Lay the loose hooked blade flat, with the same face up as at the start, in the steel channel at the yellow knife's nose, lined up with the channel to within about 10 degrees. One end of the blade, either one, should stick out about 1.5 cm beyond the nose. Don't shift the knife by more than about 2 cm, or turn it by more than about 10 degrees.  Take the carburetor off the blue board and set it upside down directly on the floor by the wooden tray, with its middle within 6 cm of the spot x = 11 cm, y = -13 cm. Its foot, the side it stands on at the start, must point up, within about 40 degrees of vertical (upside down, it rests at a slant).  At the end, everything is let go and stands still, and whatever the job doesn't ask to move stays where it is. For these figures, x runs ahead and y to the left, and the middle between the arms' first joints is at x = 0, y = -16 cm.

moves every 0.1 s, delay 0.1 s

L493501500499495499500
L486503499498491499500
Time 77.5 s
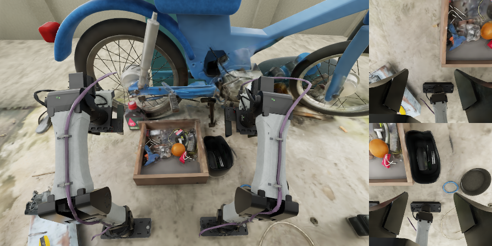C550 R558627343497589545600503503087 L433627342499588548600500503087

L474505499497484498500
L465506499497478497500
L460506498497474496500
L459504497498473496500
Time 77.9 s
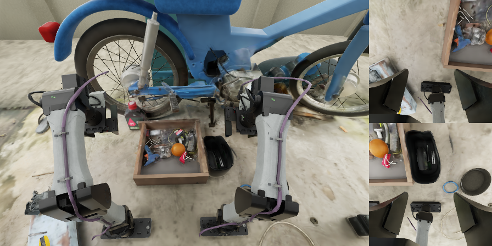C550 R558627343497589545600503503087 L424630342493590543598497521087

L460502496499473496500
L460501495499473497500
L460502492499473497500
L460503490499473497500
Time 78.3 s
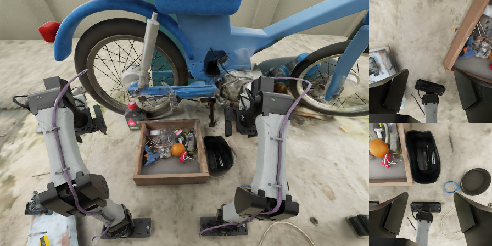C550 R558627343497589545600503503087 L409633340484591537587495550087

L460504487499473497500
L460503487499473497500
L460504485500473497500
L461504483499473497500
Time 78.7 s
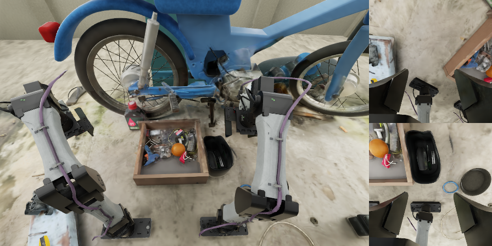C550 R558627343497589545600503503087 L398635336479593531572493569087

L462506480499473497500
L462506479499473497500
L463507476499473497500
L463507475499472497500
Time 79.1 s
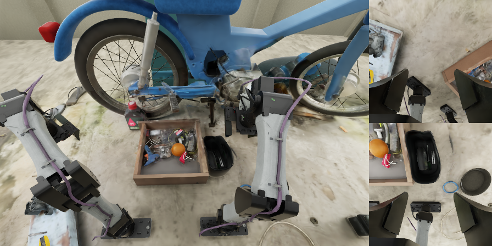C550 R558627343497589545600503503087 L386638329476594523551492586087

L464507473499472497500
L465507472499473498500
L467508469499473497500
L468509468499473497500
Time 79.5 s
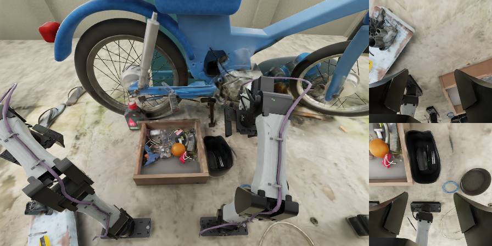C550 R558627343497589545600503503087 L375642319474596514526493596087

L470510466498473497500
L472511465498473497500
L481506476498481498500
L483507474498480498500
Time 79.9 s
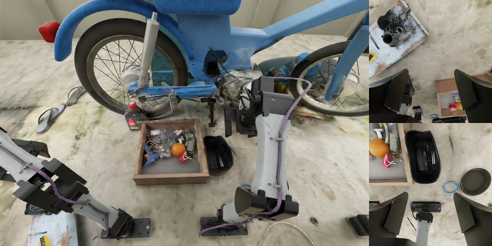C550 R558627343497589545600503503087 L367646309476597506501494600087

L483509470498479497500
L486508474498482498500
L487512469498481496500
L489515468497480495500
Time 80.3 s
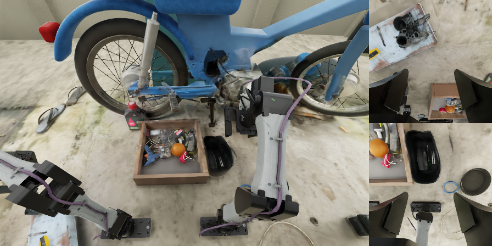C550 R558627343497589545600503503087 L363648301477597501484495599087

L492515473497483495500
L496518471497483493500
L499518475497485493500
L500516478497487493500
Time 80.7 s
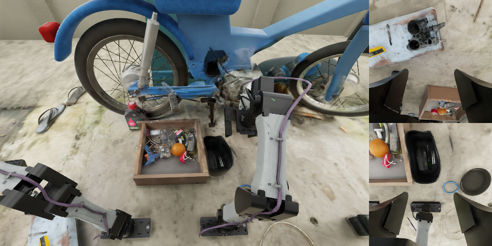C550 R558627343497589545600503503087 L361652293481598496468497595087

L501516480497488494500
L502516483497490494500
L503515484497491494500
L502513485498492496500
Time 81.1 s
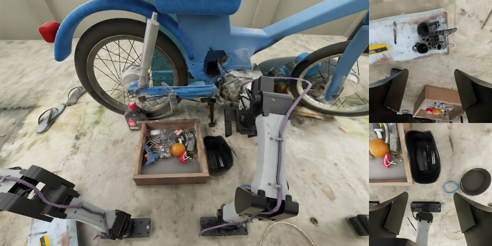C550 R558627343497589545600503503087 L360655289485599494460500592087

L501513487498493496500
L502513489498494496500
L501509490498495498500
L502510491498495498500
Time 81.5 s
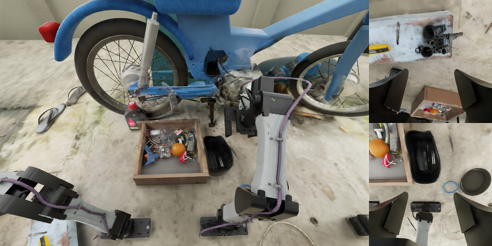C550 R558627343497589545600503503087 L360658287487599493456501590087

L502509492498496498500
L502506493499496498500
L502504493499497498500
L503503493499497498500
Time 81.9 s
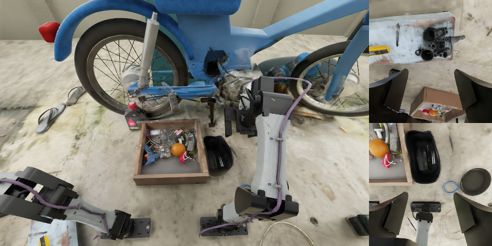C550 R558627343497589545600503503087 L360660286487599492455501589087

L504503493499497498500
L505503494499497498500
L505502494499497498500
L505501494499497498500
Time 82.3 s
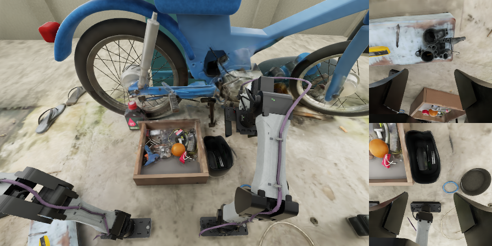C550 R558627343497589545600503503087 L360661286488599492455502589087

L504499495499498498500
L503499497
L503499498
L503499499
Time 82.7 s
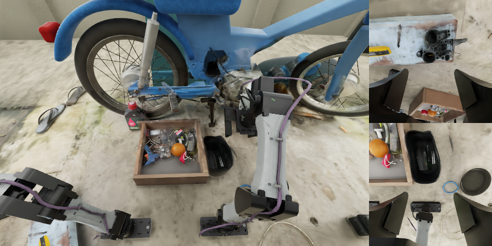C550 R558627343497589545600503503087 L360661285488599491453502588087

L503499499
L503499499
L503499499
L503499499
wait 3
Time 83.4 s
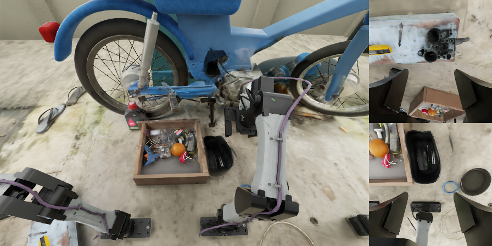C550 R558627343497589545600503503087 L361661285489599491453503588087

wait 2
L497507506502500499500
L496515511505499497500
L496523512505499496500
L496530512505500495500
L496532511505500495500
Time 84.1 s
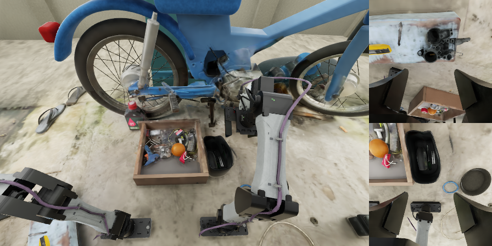C550 R558627343497589545600503503087 L361664285492599491453504588087

L494525511504500497500
L493521510504500499500
L493520509504500499500
L495520509504500499500
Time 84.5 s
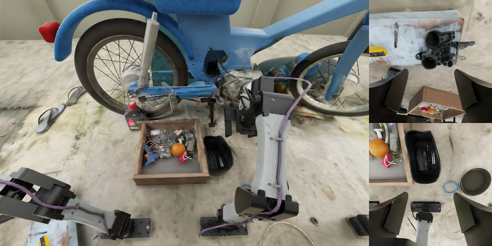C550 R558627343497589545600503503087 L361668285495600492453505588087

L495520509504500498500
L495520509503500498500
L495518508503500499500
L496518508503500499500
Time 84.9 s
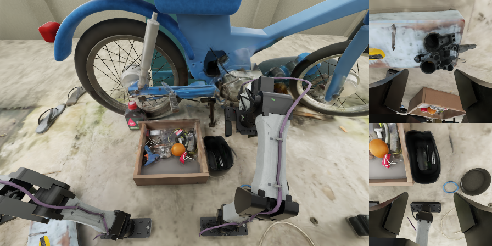C550 R558627343497589545600503503087 L361671286496600492453505588087

L497517508503500499500
L496515508503500499500
L496515508503500499500
L496514508503500499500
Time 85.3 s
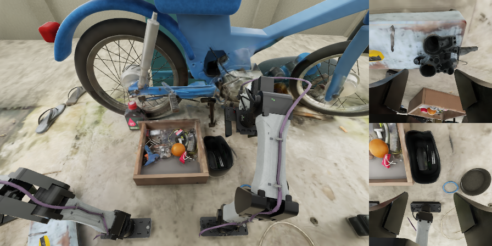C550 R558627343497589545600503503087 L361672286497600492453505588087

L496513508503500499500
L497513508503500499500
L497513508503500499500
L497512508503500499500
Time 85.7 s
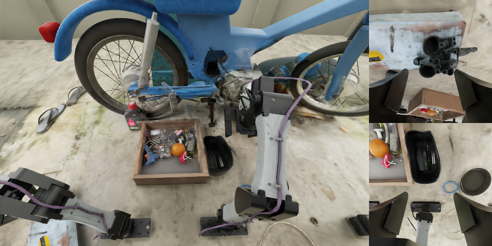C550 R558627343497589545600503503087 L361673286497600493452505588087

L498510507503500499500
L498506506
L499502504
L500500502
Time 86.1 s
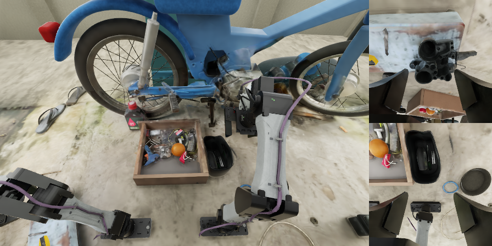C550 R558627343497589545600503503087 L360675287497600495452503588087

hold
hold
hold
hold
L501499500500500500460
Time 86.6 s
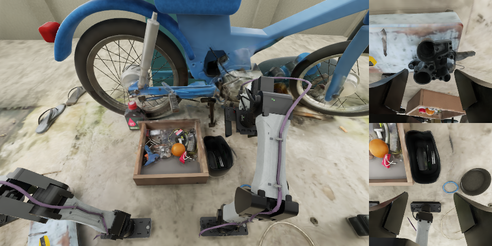C550 R558627343497589545600503503087 L360676287497600495452503588079

L500499500500500500460
L500499500500500500460
L501499499499500500460
L501499499499500500460
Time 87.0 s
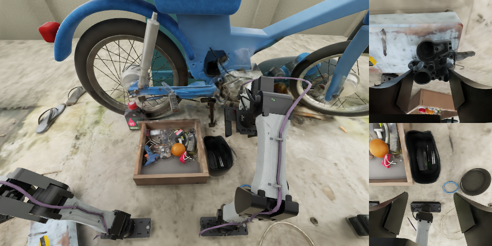C550 R558627343497589545600503503087 L360676287497600495452503588064

L500499499499500500460
L500489503499501502490
L499479507499501505490
R495500498501499502500 L503471519501502507490
R491501495501498503500 L506463530504503509490
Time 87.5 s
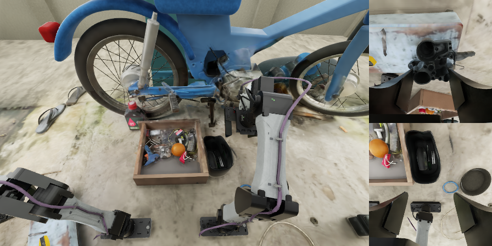C550 R558627343497589545600503503087 L360676288497600494452503588064

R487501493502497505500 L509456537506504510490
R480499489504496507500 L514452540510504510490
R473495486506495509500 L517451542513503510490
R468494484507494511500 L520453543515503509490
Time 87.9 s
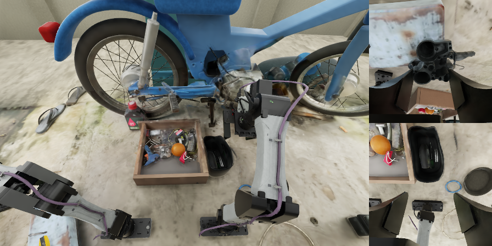C550 R554629340491589544600507506087 L363671300493600499457498590064

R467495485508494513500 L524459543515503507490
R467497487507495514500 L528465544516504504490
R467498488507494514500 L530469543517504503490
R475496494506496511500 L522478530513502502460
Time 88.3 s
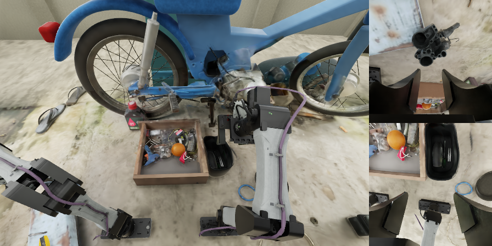C550 R546630334479586547598517512087 L369662313488599512462484591024

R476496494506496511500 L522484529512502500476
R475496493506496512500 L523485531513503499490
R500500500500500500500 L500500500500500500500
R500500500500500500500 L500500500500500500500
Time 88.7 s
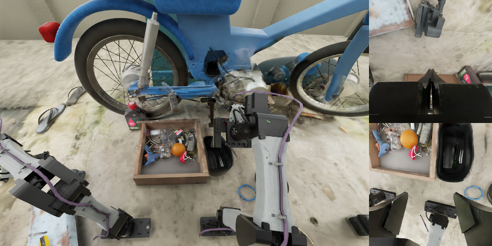C550 R541631332471583548596524515087 L376662320493598519464480591000

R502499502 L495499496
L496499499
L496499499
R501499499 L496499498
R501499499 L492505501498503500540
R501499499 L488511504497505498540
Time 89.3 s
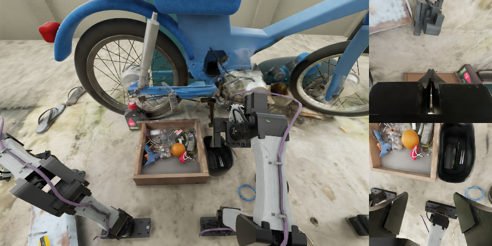C550 R541631333471583548596524515087 L376662320494598519463480591012

L484519508497508496540
L483523510496511495532
L490514506498510497526
L493512505498510498511
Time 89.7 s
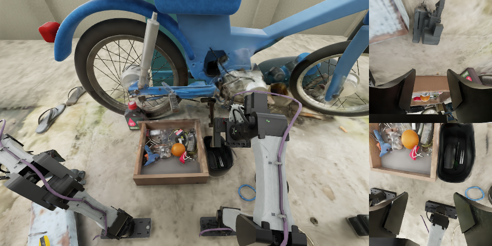C550 R541631333472583548596524515087 L370671322501599515467486593070

L496509504499509498500
L495510505499509498500
L497509504499508498500
L499507504499507499500
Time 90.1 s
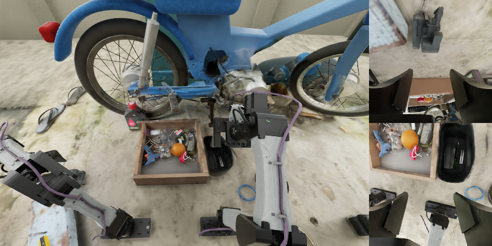C550 R541631333472583548596524515087 L369676323505599513471489595070

L499504505500506500500
L498504505500506500500
L497506505500505500500
L497507505501505500500
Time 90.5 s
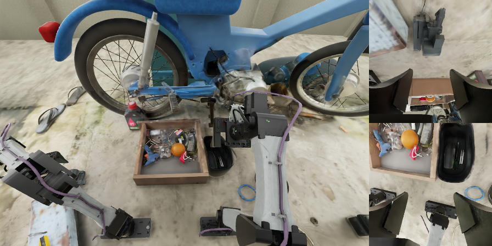C550 R541631333472583548596524515087 L369678323507599512472490596070

L497506505501505501500
L497505505501505502500
L497505505501504502500
L498505505501504501500
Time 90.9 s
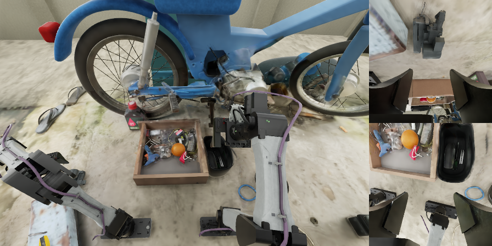C550 R541631333472583548596524515087 L368679323506599512473490596070

L500504504501504500500
L501504504500504500500
L501504503500504500500
L501504503501504500500
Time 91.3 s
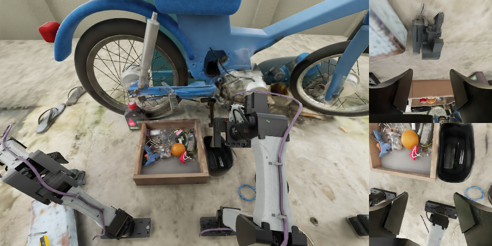C550 R541630333472583548596524515087 L368679323506599512474490596070

L500503503501503500500
L500502502
hold
hold
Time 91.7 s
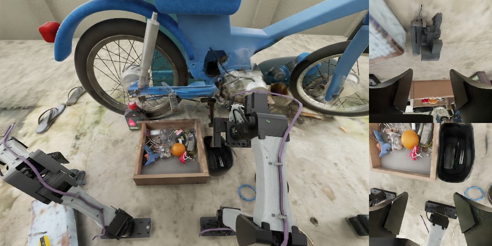C550 R541630333472583548596524515087 L368680324506599512476489597070

hold
hold
hold
L503505502498503498500
L505510503496507496500
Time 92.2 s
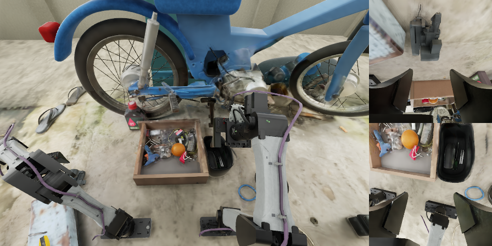C550 R541630333472583548596524515087 L368680324507599513477489597070

L506516504496509495500
L504516502495508495500
L502513499496506496495
L500511498497504497495
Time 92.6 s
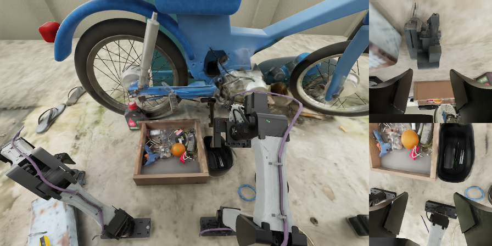C550 R541630333472583548596524515087 L370689326514599508485494599069

L499506497497502499500
L498505498498502500500
L498504498498501500500
L498505498
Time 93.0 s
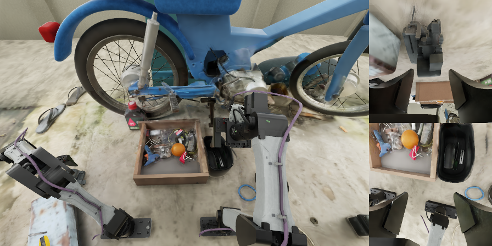C550 R541630333472583548596524515087 L371691326517598507486495599066

L498507498498501500493
L498508498498500500493
L498506498498500500495
L499506497
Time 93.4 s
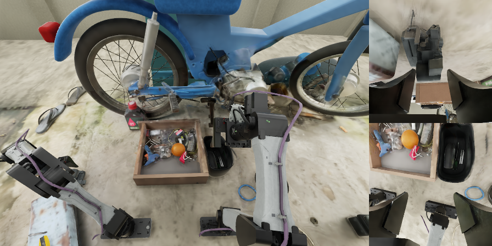C550 R541630333472583548596524515087 L370693326518598507487496599059

L500506497
L500505496
L501505496
L500503496
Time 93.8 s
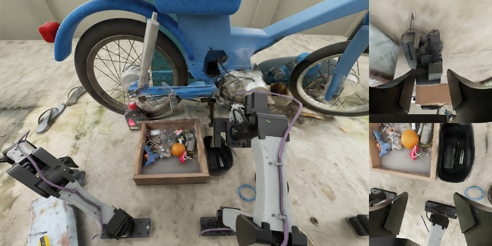C550 R541630333472583548596524515087 L370695326517598507487495599059

L500502496
L500502496
L500502496
L500502496
L500501497
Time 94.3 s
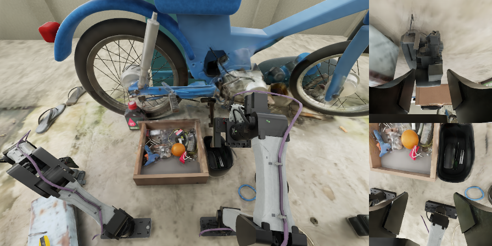C550 R541630333472583548596524515087 L370695326518598507487496599059

L500500497
L501500497
L501500498
hold
hold
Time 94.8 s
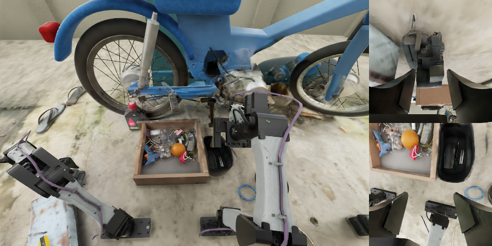C550 R541630333472583548596524515087 L370695326517598506487497599059

hold
L501499499499500499493
L501499498499500499493
L501499498499500499460
L501499498500500499460
